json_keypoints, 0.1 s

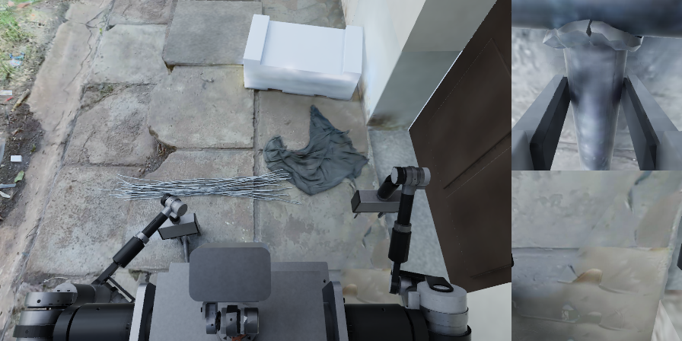R 383 -424 303, -4 1 -100, 0 -100 -1, 82. L 364 287 39, -26 -5 -96, 20 -98 0, 25. Camera -27 -42 1412, 47 2 -88, 0 -100 -2
{"right": {"points": [387.7, -424.5, 423.3, 383.5, -372.6, 303.8, 383.3, -474.4, 302.9]}, "left": {"points": [394.7, 293.0, 154.8, 368.1, 264.9, 39.0, 359.0, 309.2, 39.2]}}

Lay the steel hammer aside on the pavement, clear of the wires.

{"left": {"points": [406.8, 294.9, 156.3, 378.5, 278.3, 40.4, 374.5, 297.9, 40.3]}}
